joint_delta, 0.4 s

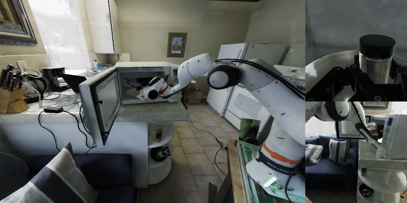R joints -6 51 -4 -69 -116 143 -50, 901 -218 681, 73 -67 -14, -67 -74 0, 45. Camera 323 587 982, 45 -79 -41, -86 -50 2

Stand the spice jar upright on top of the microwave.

R537389494349485463534459
